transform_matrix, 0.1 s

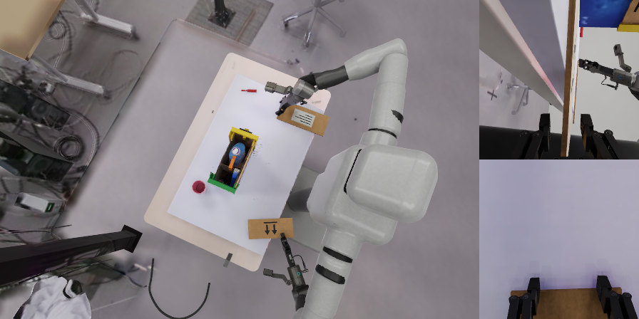R 335 -352 16, 26 0 -97, 5 -100 1, 56. L 76 223 3, 65 -75 -14, 10 -11 99, 30. Camera 313 192 1240, 8 -17 -98, -91 -42 0
right matrix: 0.965 0.046 0.260 0.335 0.046 -0.999 0.004 -0.352 0.260 0.008 -0.966 0.016; gripper: 0.056
left matrix: 0.753 0.096 0.651 0.076 0.658 -0.107 -0.745 0.223 -0.002 0.990 -0.144 0.003; gripper: 0.030

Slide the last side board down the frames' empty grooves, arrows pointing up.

right matrix: 0.965 0.049 0.259 0.326 0.049 -0.999 0.008 -0.351 0.259 0.005 -0.966 0.016
left matrix: 0.747 0.097 0.658 0.078 0.665 -0.107 -0.739 0.224 -0.001 0.989 -0.145 0.002
